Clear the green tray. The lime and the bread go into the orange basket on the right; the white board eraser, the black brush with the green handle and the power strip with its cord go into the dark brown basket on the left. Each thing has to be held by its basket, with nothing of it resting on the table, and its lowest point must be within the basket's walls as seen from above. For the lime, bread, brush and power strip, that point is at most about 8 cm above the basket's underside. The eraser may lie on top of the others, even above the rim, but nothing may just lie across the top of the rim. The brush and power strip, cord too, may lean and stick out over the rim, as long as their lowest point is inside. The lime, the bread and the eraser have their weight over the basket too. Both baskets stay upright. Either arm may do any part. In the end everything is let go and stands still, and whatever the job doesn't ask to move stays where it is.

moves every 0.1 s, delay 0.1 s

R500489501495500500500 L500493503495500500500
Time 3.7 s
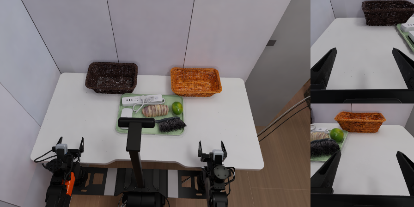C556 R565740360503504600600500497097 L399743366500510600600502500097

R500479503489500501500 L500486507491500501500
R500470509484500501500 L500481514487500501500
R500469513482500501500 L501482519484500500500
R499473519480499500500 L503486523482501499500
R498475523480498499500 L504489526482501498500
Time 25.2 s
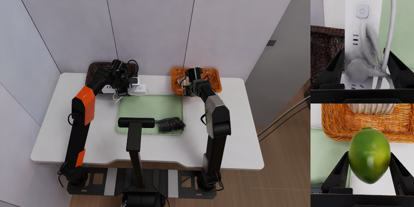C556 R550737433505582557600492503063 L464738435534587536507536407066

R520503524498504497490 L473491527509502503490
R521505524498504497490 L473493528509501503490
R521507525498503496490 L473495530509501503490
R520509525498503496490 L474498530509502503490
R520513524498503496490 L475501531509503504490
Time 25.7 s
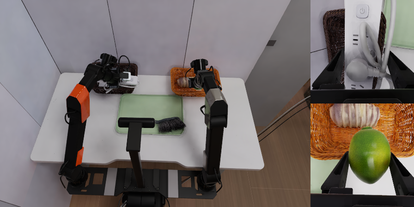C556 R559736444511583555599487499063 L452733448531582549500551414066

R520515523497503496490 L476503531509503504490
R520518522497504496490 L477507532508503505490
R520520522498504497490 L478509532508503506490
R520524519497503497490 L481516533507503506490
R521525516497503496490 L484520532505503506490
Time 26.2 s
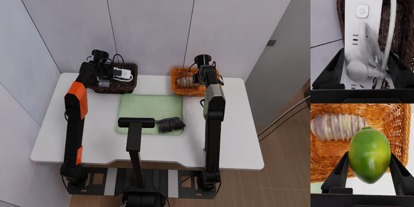C556 R568741455518583553598482495063 L442734462528576559488564424066

R519528511496503496490 L489527529503502506490
R517530506496504496490 L493533527502502506490
R514528503496504497490 L499537522500502505490
R510526499496503497490 L502533517500502504490
R508520498497502498490 L502526513500501503490
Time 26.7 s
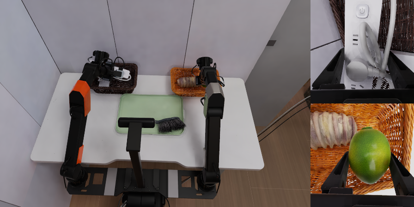C556 R575752459525584548597476491063 L439745474525575562478566428066

R505516498497502499490 L501521508499501502490
R504512499 L500517506499501502490
R503511499498501498490 L500514505
R503509499 L500511505499500501490
R502507499 L500509503
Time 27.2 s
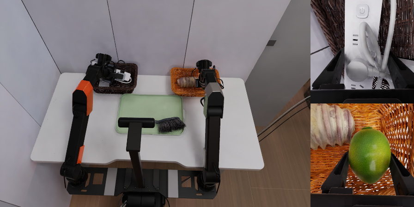C556 R576758458528585544596474491063 L439754477523576560476564428066

R502507500 L501509503
R502507499499502499490 L501511502499500501490
R502507500 L500510502
R501506500 L500508502
R500505500499501500515 L500505501500501501515
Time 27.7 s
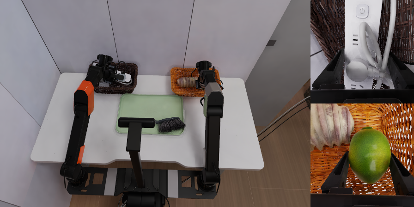C556 R577761458529585543596473490063 L439757477523577559475563427066

R500503499499501500515 L500504500499501501515
R501502499500501499513 L500504500499500501513
R501501500 L498508499
L498511498
L498508499
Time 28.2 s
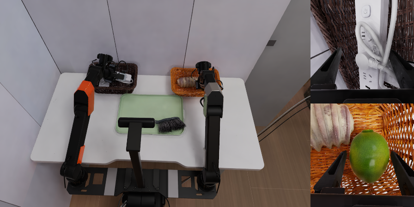C556 R577762458529586543596472490077 L440755478523576561474565429079

L499505499
L499503500
hold
hold
hold
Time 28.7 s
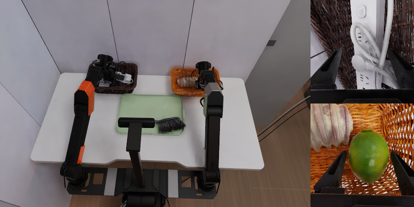C556 R578762458530585543595472489077 L440757478523577560474564428079

hold
hold
R497490499 L498490493
R494479497 L496481486
R492471493 L502469484502501497500
R492466489 L508457487505501493500
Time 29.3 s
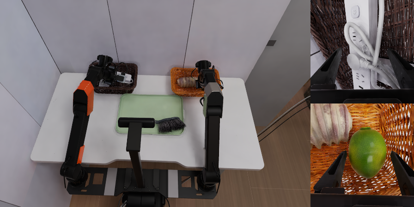C556 R577759457530586541595472489077 L439756475522578558474562426079

R497466484500500501505 L514456486505501492500
R501465481501500501505 L517460483503501493500
R504467479501500501508 L520466478500501494500
R504467476501500501506 L519470474498501495500
R507471473501500501508 L520474472497501495500
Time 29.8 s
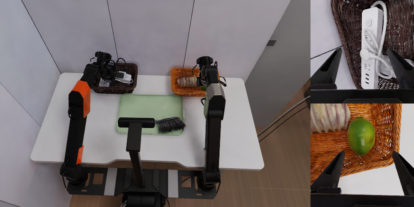C556 R576744449530586541595472489085 L445741467530575559480565427079

R507474471501499500506 L520475470497501495500
R507475470502499500508 L522481468495501496500
R506474470503499500505 L523484467494501496500
R506477473 L524492467493501497500
R505480477 L523496467492501497500
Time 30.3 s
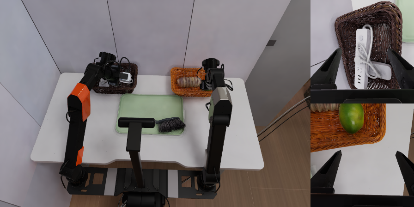C556 R579736435530586541595472490095 L454733453535578552484560421079

R503487488 L524500467491501498500
R501493495 L523503467490500498500
R500498498 L525506468490501498500
L525507469490501498500
L524508469490501499493
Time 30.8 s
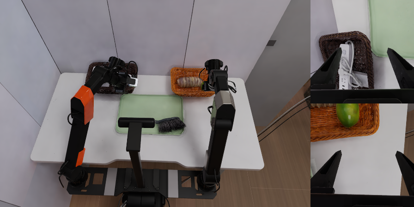C556 R580731431530585543595472489095 L465735438537584539487546412079

L524510469489501499493
L524511470489501499489
L525512471489501499492
L525514470489501499488
L525515470489501499491
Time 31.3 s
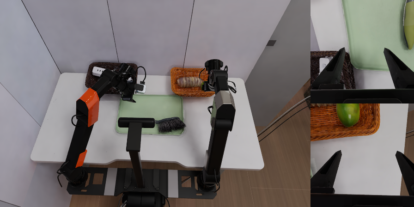C556 R580731431529586543596473489095 L476740423539589523488530405065

L524514470489501499488
L524515470488501499492
L524516470488501499500
L522515472489501500500
L515510481493501500500
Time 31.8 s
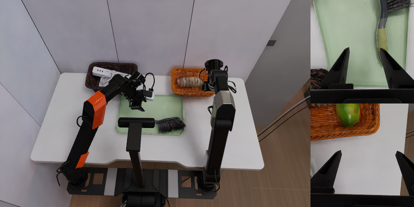C556 R580731431529586543596473489095 L487745410541591507488512401052

L512511485494501500500
L511510486494500499500
L511509487495500499500
L510508488496501500500
L507505493
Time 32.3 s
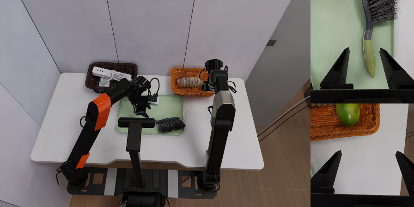C556 R580731431529586543596473489095 L492750403542591498488503401052

L504507496
L503508497
L503507497498500500500
L504506497
L504507498
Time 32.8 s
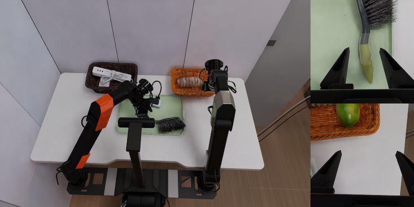C556 R580731431529586543596473489095 L494753401541591495487501401052

L504507497
L502504497
L501501498
hold
hold
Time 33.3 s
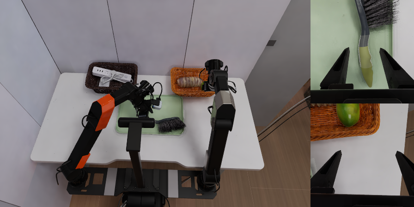C556 R580731431529586543596473489095 L495756401541591495487500401052

L503512499
L506524499
L506529497
L505529497
L504523497
L503518497
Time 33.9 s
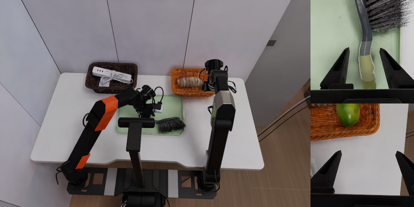C556 R580731431529586543596473489095 L497765401542591495487501401052

L502509498499500500460
L501504499499500500460
L501501500500500500462
L500501500500500500479
L500501500500500500479
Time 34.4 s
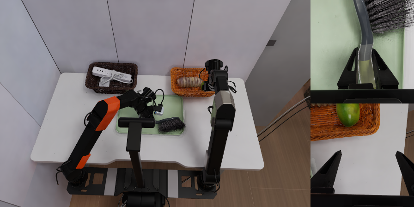C556 R580731431529586543596473489095 L498769400542591495487500401022

L501501500500500500479
L498493500
L495484500
L489473500
L488463502
L488457504502499497490
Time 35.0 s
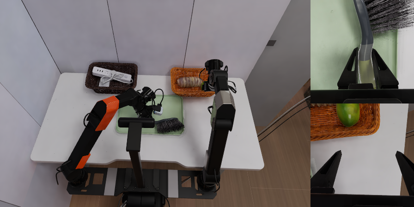C556 R580731431529586543596473489095 L495765399539592492487497401022

L489457504502499497490
L493472502
L498485502
L500495501
L500497501
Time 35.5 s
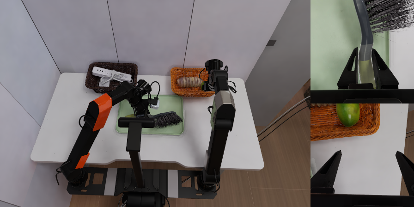C556 R580731431529586543596473489095 L492753400540591494488499401022

L500497501
L500496501
L499497501
L500498500
hold
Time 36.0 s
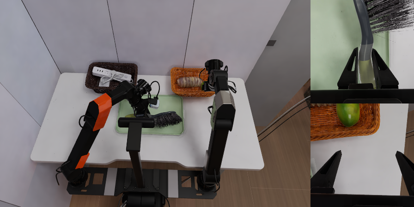C556 R580731431529586543596473489095 L492753400541591494488499401022

hold
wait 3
L493493506503500501490
L485486513506500501490
L478480519508499502490
L475476522509499501490
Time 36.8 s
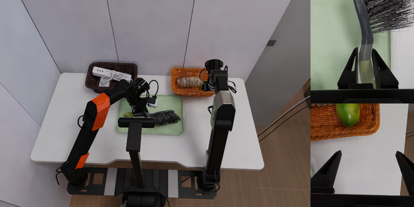C556 R580731431529586543596473489095 L488750402539592498487503401022

L474476522510499501490
L473478522510498501490
L472478521510498501490
L472478521511498502490
L471479522511498502490
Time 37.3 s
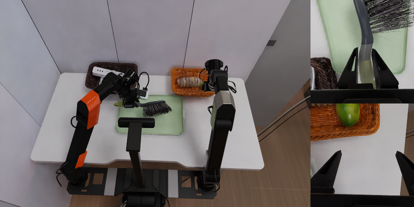C556 R580731431529586543596473489095 L476741412537592513487519403022

L471480522511499501490
L470482523510498502490
L470483524510498502490
L471487524510498502490
L470487526510498502490
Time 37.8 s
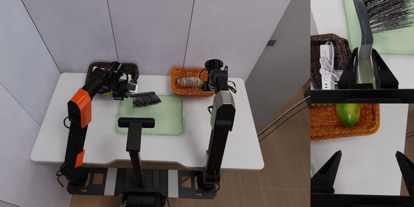C556 R580731431529586543596473489095 L462733423533590528486534407022

L470487525510498503490
L469489525509498503490
L470490526509498503490
L470490527509497503490
L470492528509497503490
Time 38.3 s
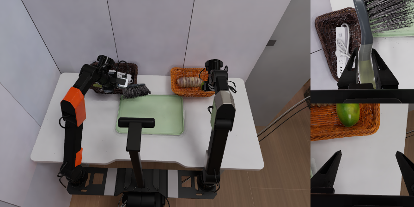C556 R580731431529586543596473489095 L449728434529586542485547413022

L470494528509498503490
L469496528508498503490
L470498527507498503490
L470502528506498503490
L471503530507497503490
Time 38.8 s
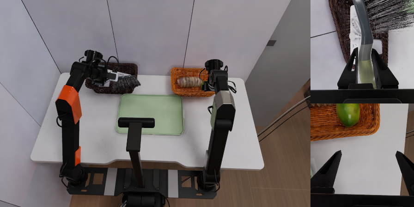C556 R580731431529586543596473489095 L435724447524580554483558421022

L473508531506497503490
L474512530505498503490
L479520529503498504490
L482525529502498505490
L491532523499499506490
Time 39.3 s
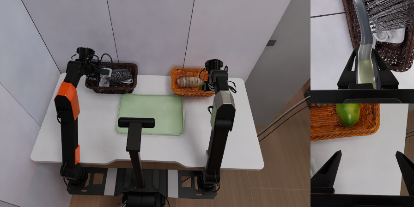C556 R580731431529586543596473489095 L424727461519575563482566427022

L497534517497500506490
L500530511496501505490
L502526507496501503490
L503521504497500503490
L503517503498500503490
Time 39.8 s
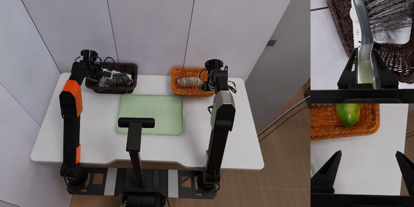C556 R580731431529586543596473489095 L422740466513579560477561424022

L503513502
L502512501499501502490
L502510501
L502509501499500502490
L502508501
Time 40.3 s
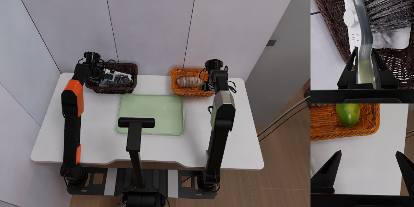C556 R580731431529586543596473489095 L423745467512580559474559424022

L502510501498501501490
L502506501499501501515
L500506500499500501515
L500504500499500501512
L500503500
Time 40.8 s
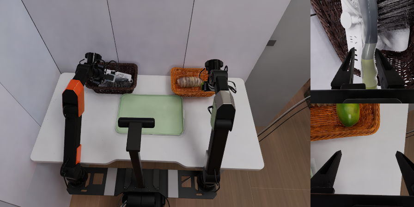C556 R580731431529586543596473489095 L423746467511581558473559424034

L500503500
L500503500
L501503500
L501502500
L500502500
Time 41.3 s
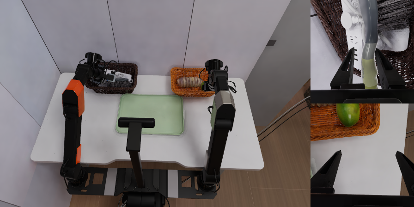C556 R580731431529586543596473489095 L424746467511581558473558424034

hold
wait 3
L498491493
L497481486
L496474478
L496468474
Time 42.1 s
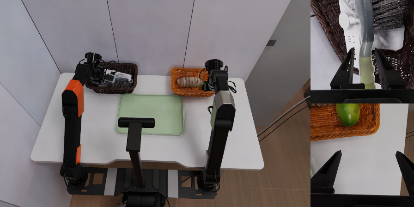C556 R580731431529586543596473489095 L423744464511582557472557423034

L495468470502500500516
L495468469502500499516
L495468468502500499524
L495468468502500499517
L495470469502500500524
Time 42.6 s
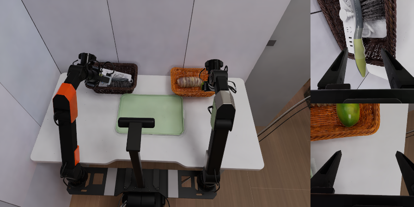C556 R580731431529586543596473489095 L421733451511582557473557423060

L495471469502500500517
L496475473502500499524
L497478477501500499517
L499486486501500500509
L500493495
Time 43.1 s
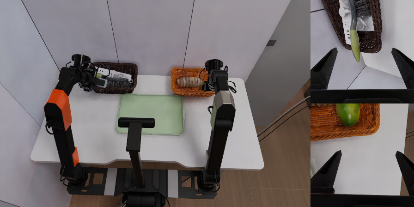C556 R580731431529586543596473489095 L419723439510581557473558423095

L501497499
hold
hold
hold
hold
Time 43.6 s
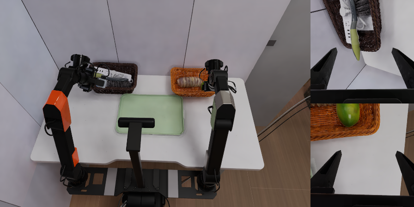C556 R580731431529586543596473489095 L419722438510581558473558423096

hold
hold
hold
hold
hold
